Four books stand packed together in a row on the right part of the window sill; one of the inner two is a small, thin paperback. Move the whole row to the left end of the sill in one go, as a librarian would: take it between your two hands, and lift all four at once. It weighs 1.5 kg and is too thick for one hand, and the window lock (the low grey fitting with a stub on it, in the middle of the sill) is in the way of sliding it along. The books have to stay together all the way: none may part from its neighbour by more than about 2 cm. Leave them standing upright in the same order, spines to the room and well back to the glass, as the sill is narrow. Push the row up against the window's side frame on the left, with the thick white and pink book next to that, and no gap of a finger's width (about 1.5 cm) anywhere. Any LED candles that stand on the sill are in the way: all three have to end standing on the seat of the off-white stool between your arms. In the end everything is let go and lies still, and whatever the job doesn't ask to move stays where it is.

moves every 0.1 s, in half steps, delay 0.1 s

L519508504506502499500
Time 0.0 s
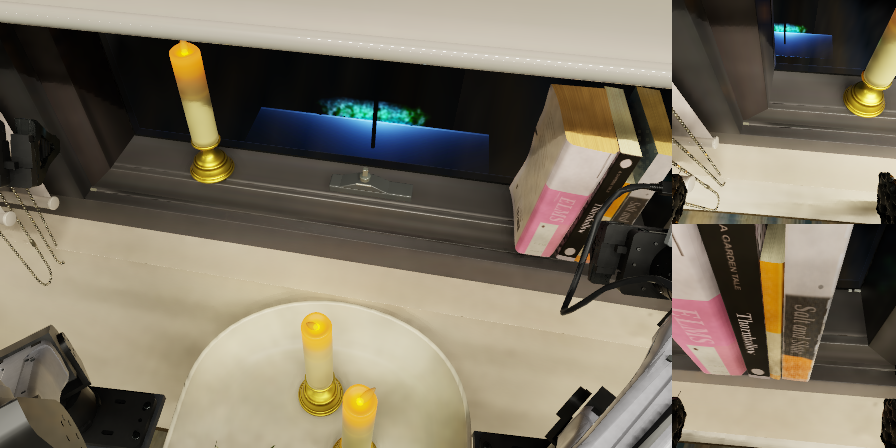C549 R589614342509555583599504486094 L413594364509556583599501488094

L537514506512506497500
L558518517522508495500
L562508529532502496500
L547496537534496496500
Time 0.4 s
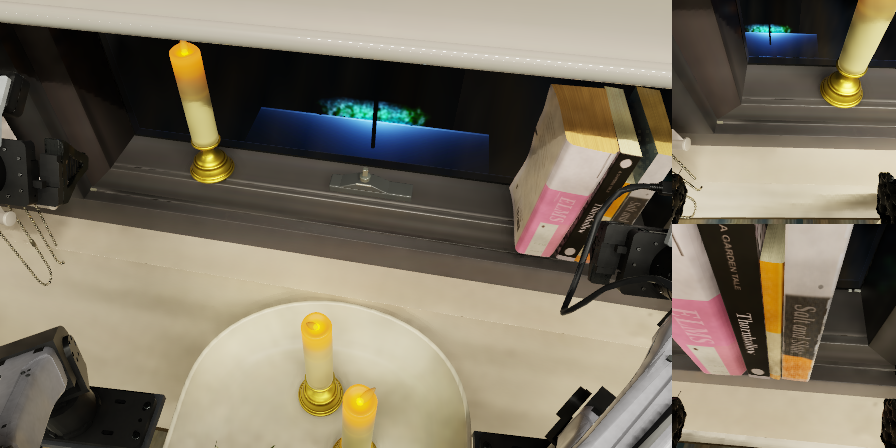C549 R589614342509555583599504486094 L422600364518555582598500478094

L531484553535486492500
L520474568539478489500
L527474569539480489500
L531470575539484487493
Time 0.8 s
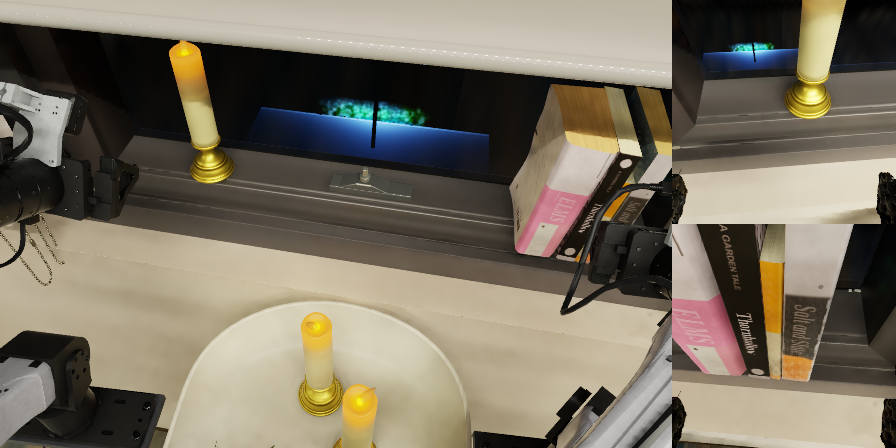C549 R589614342509555583599504486094 L433607369525548584596501471094

L530462583541484487493
L532464585537486487500
L534464581533490488500
L531458571531492486500
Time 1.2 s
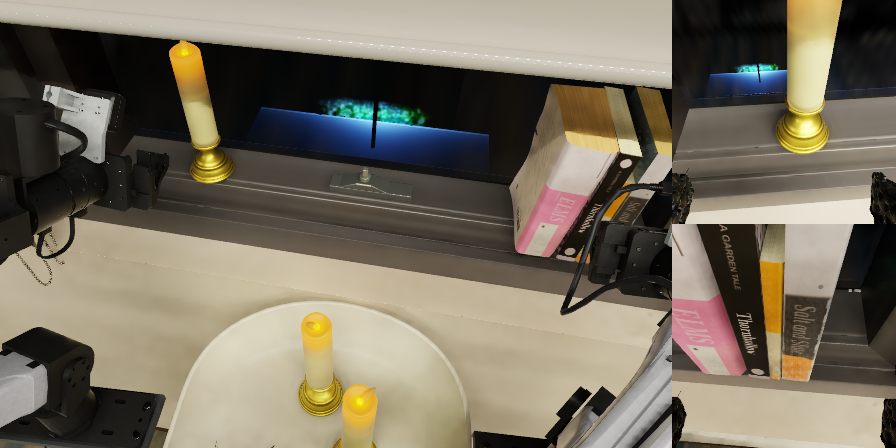C549 R589614342509555583599504486094 L440610379524540588596503472088

L524452562531494486500
L522454550527496487500
L519458540525498489500
L514460529521498489500
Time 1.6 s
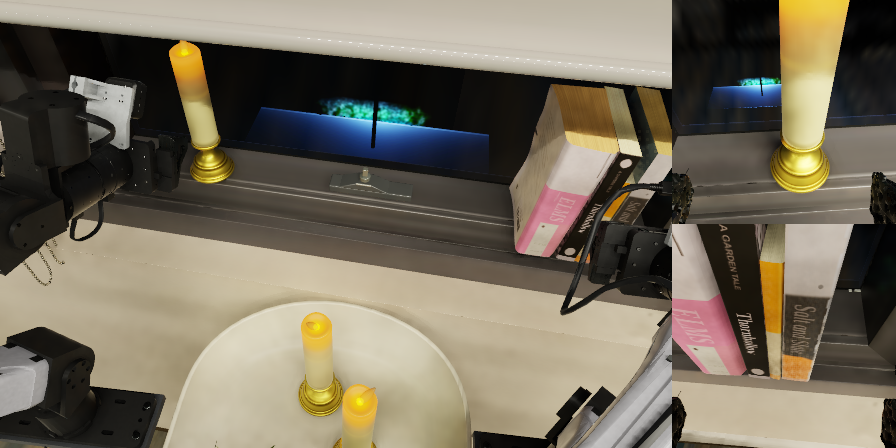C549 R589614342509555583599504486094 L443609387524534591597502474088

L511464523517498492500
L509468523515498492500
L507470525513498492500
L507472525513498494500
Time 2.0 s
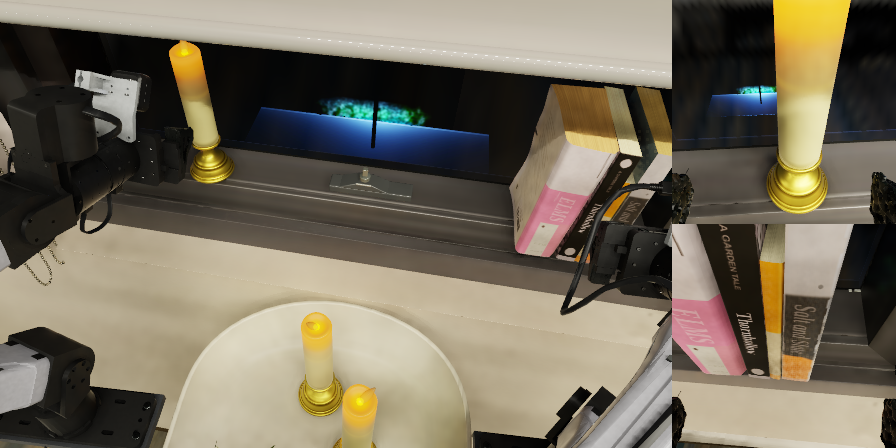C549 R589614342509555583599504486094 L445609390524531592597502474088

L507468525513498494500
L507466523513498494500
L504464518513498492500
L504460514513498492500
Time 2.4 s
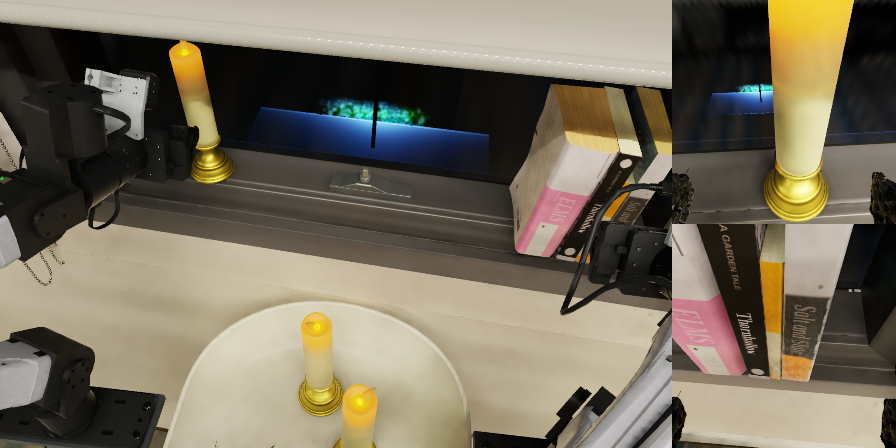C549 R589614342509555583599504486094 L446610392524532592596502474088

L503458510515498492500
L503456510515498492500
L501458510515498492500
L499460510513498494500
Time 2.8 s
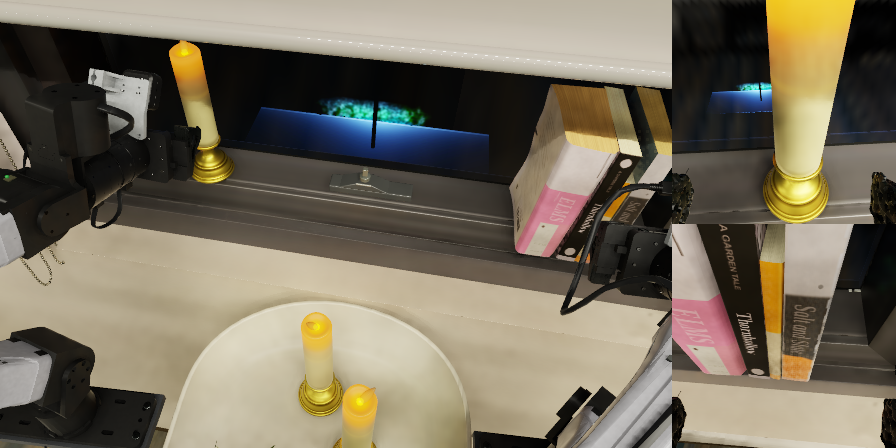C549 R589614342509555583599504486094 L446610393524532592596502474088

L499464508511498495500
L501472506509498495500
L500476504506500497500
L498484502
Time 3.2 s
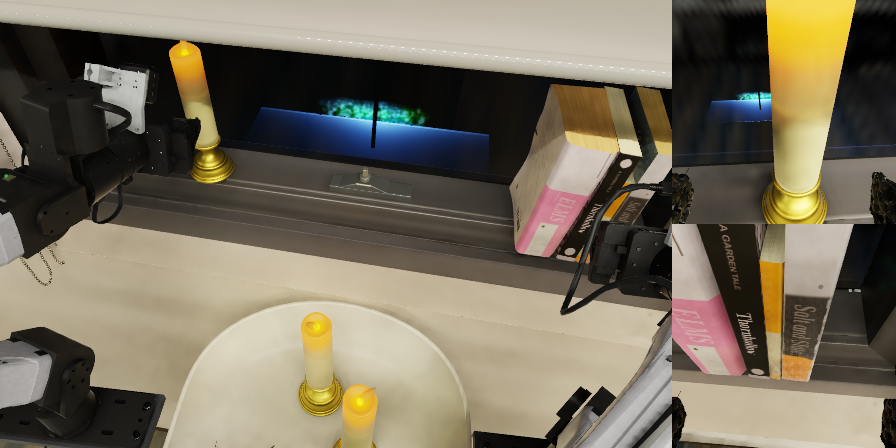C549 R589614342509555583599504486094 L447607394525527593597501474088

L498492502
hold
L500506500
L500506500
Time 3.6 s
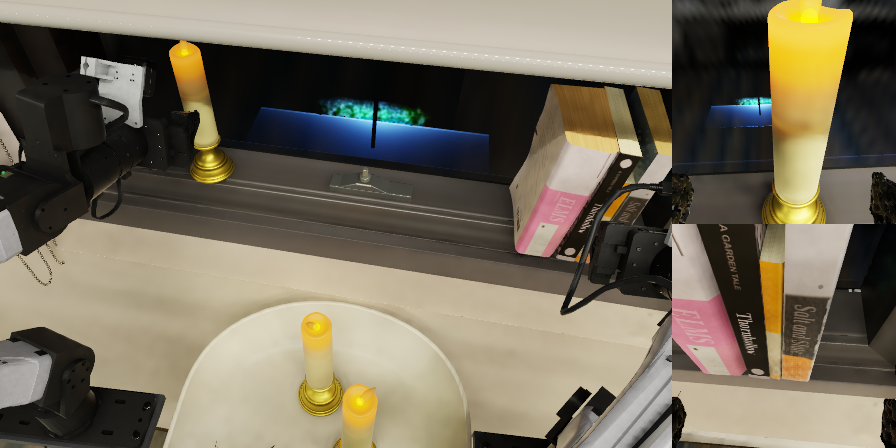C549 R589614342509555583599504486094 L447605394525526593597501474088

L500506500
L500506500
L500506500
L500506498
L500504498
L500504498
L500504498
L500504498
L500504498
L500504498
L500504498
L514504514
L530502529
L529498527
L526492533
L520484532509498495500
L520470536513496492500
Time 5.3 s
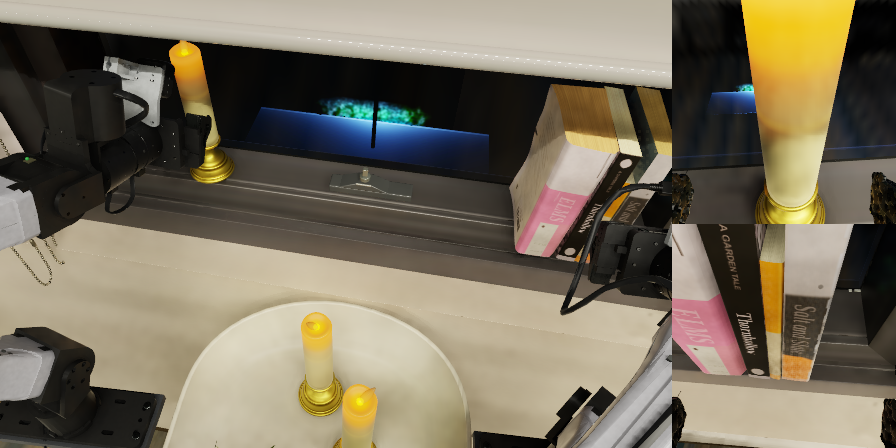C549 R589614342509555583599504486094 L450610398524532592596502474088

L518472534513498494500
L516470530511498495500
L513472527511498495500
L511474525511498495500
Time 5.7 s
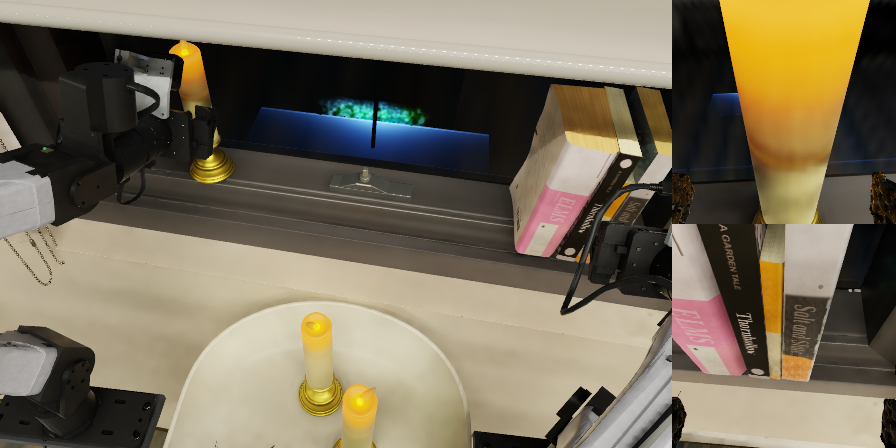C549 R589614342509555583599504486094 L451610403524531592597502474088

L511478525511498495500
L509480525509498495500
L509476523509500495500
L508474517509500495500
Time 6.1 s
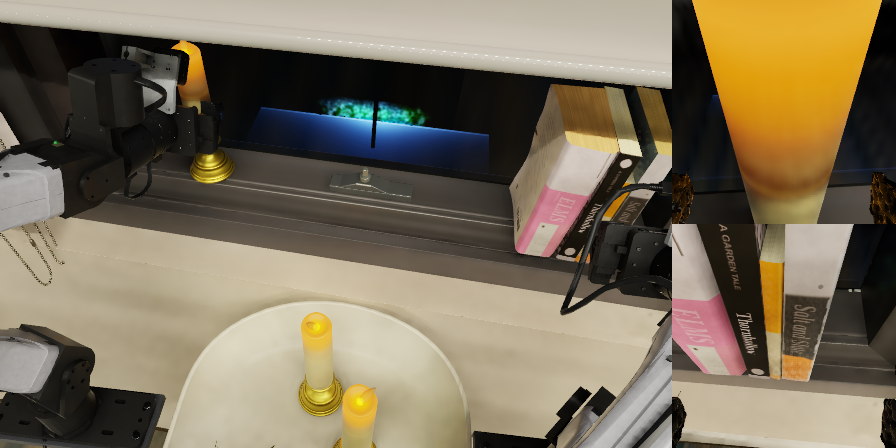C549 R589614342509555583599504486094 L453610405524531592597502474088

L507476511509500495500
L505478509509500495500
L505480507510500497500
L507482507508500497500
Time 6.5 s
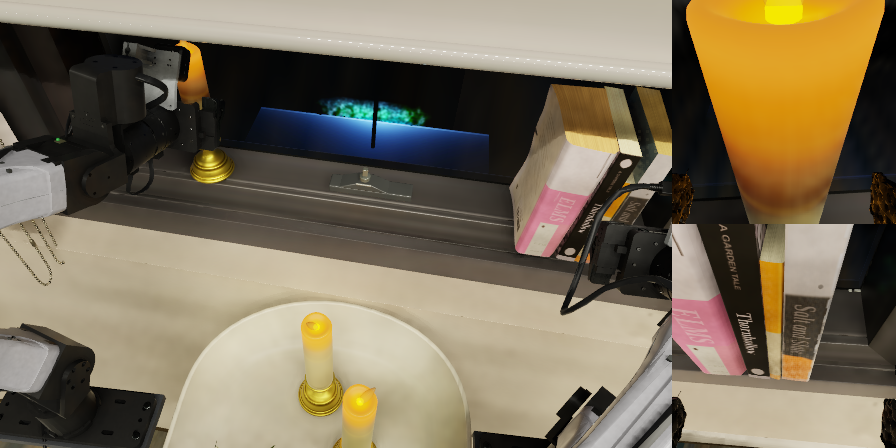C549 R589614342509555583599504486094 L453609406524530592597501474088

L505486505506500497500
L504490503
L502492502
L502496502
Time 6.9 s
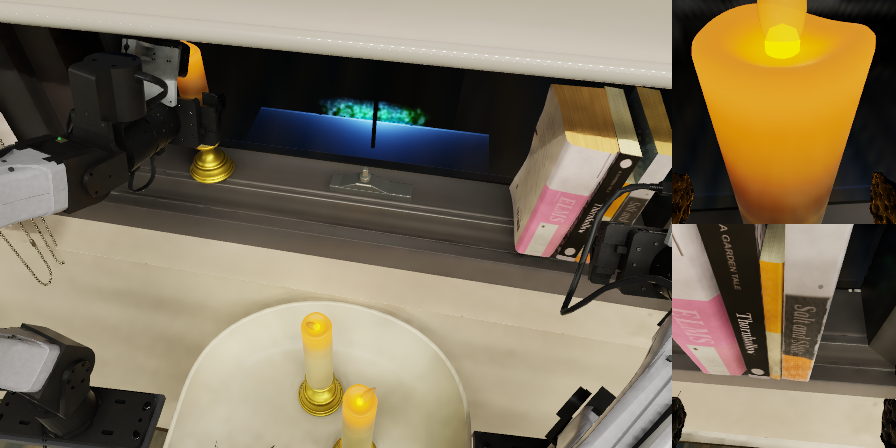C549 R589614342509555583599504486094 L454607407525527593597501474088

hold
hold
hold
hold
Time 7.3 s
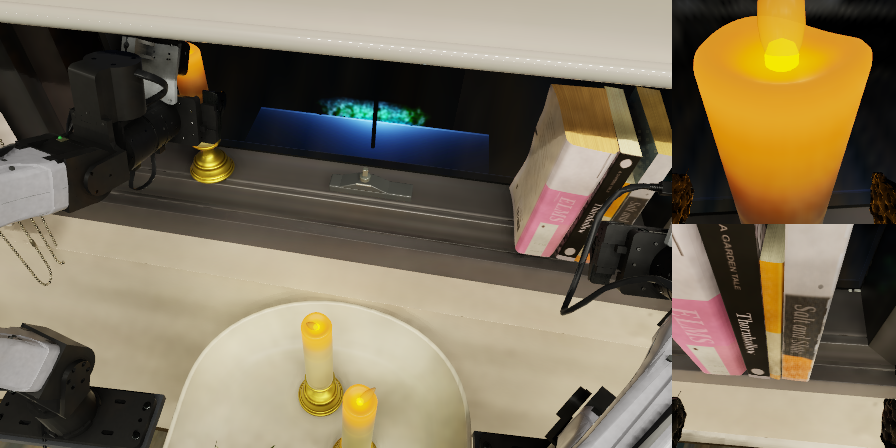C549 R589614342509555583599504486094 L454607407525526593597501474088

L498502498500500500460
L498502500500500500460
L498502498500500500463
L500502498500500500482
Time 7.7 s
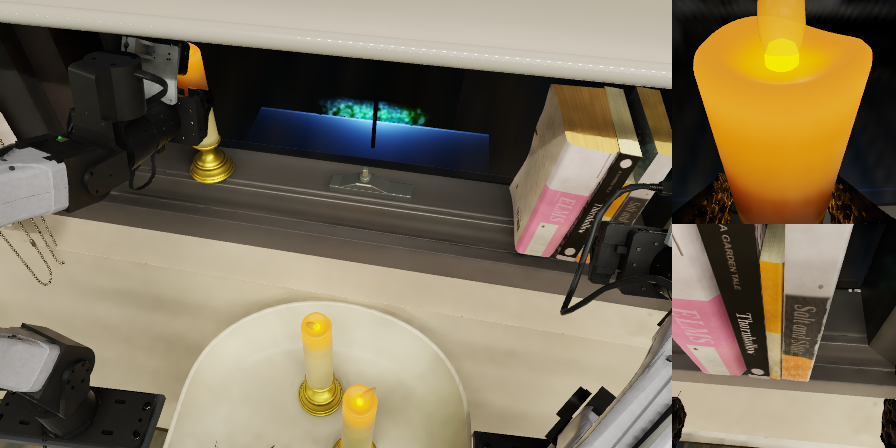C549 R589614342509555583599504486094 L454607407525526593597501474040

L500502498500500500491
L500502498500500500491
L500502498500500500491
L500496498
L500488498
L498488498
L498488498
L498488498
L500490498
L500490498
L500492498
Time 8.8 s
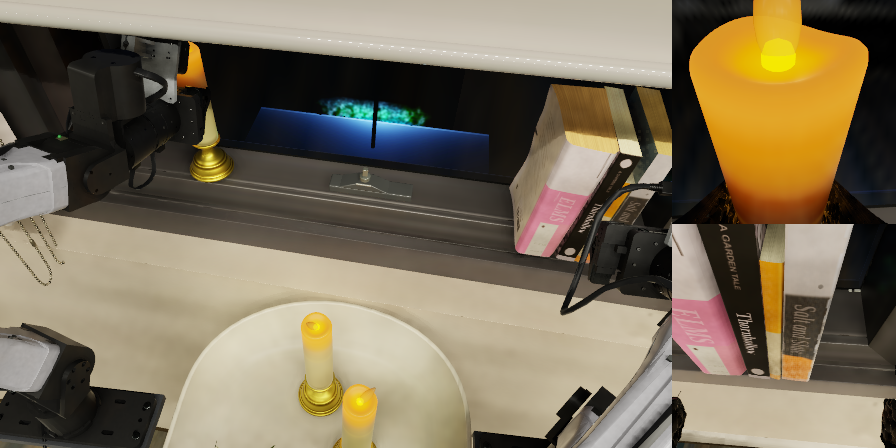C549 R589614342509555583599504486094 L454606407525526593597500474040

L500496498
hold
hold
L500496498
